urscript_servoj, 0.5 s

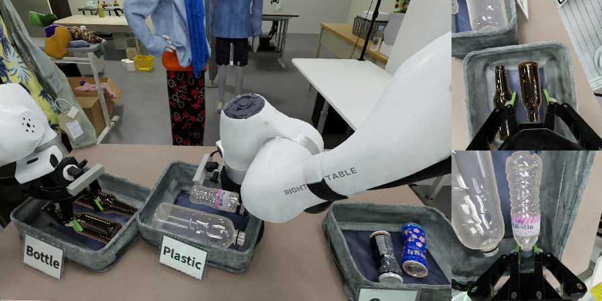R joints 34 3 11 -130 -24 138 -10, 430 -63 70, 26 -9 -96, 92 -27 28, 30. L joints 11 -13 -9 -148 -25 127 129, 392 340 58, -11 -32 -94, -94 34 0, 62. Camera -46 7 580, 82 -1 -57, 0 -100 2
servoj([0.5971, 0.0565, 0.1996, -2.2735, -0.4151, 2.4166, -0.1771]) # right
rq_move(168) # right
servoj([0.1971, -0.2269, -0.1614, -2.5874, -0.4306, 2.2181, 2.2489]) # left
rq_move(76) # left

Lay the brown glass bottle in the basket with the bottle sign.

servoj([0.5954, 0.1349, 0.1884, -2.2909, -0.4799, 2.5094, -0.1147]) # right
rq_move(129) # right
servoj([0.2089, -0.3083, -0.1306, -2.5079, -0.3798, 2.0510, 2.2104]) # left
rq_move(74) # left
